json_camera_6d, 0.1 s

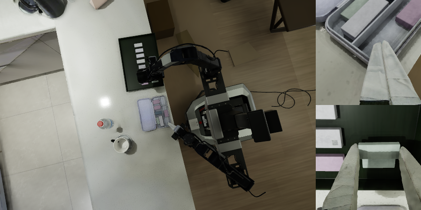R -22 -179 1219, -3 -8 100, 99 -16 2, 39. L 78 125 1207, -71 -53 45, 63 -78 7, 0. Camera 1234, 0 -9 -100
{"right": {"position": [-0.022, -0.179, 1.219], "rotation": [-0.157, -0.984, -0.082, 0.987, -0.159, 0.022], "gripper": 0.039}, "left": {"position": [0.078, 0.125, 1.207], "rotation": [-0.313, -0.338, -0.887, 0.627, -0.776, 0.074], "gripper": 0.000}}

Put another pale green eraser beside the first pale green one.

{"right": {"position": [-0.022, -0.179, 1.224], "rotation": [-0.156, -0.984, -0.086, 0.987, -0.159, 0.022], "gripper": 0.033}, "left": {"position": [0.082, 0.128, 1.214], "rotation": [-0.334, -0.355, -0.873, 0.634, -0.770, 0.071], "gripper": 0.000}}
